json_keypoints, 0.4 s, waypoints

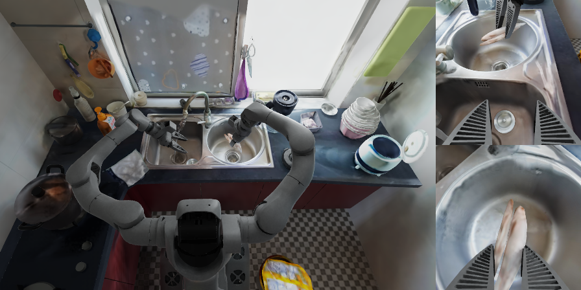R 593 -183 223, 24 12 -96, 66 -75 7, 48. L 540 111 271, 6 -64 -77, -100 -6 -3, 75. Camera -195 -36 1329, 57 -3 -82, -2 -100 2
{"right": {"points": [564.1, -197.6, 338.7, 570.2, -157.7, 220.7, 614.8, -208.6, 225.3]}, "left": {"points": [532.0, 187.2, 362.8, 492.5, 107.7, 269.2, 587.0, 113.5, 272.2]}}

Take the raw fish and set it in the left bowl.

{"right": {"points": [537.4, -169.2, 386.5, 528.6, -130.3, 268.9, 587.1, -155.8, 273.4]}, "left": {"points": [513.3, 123.4, 411.9, 475.0, 49.3, 313.4, 568.3, 42.1, 328.2]}}
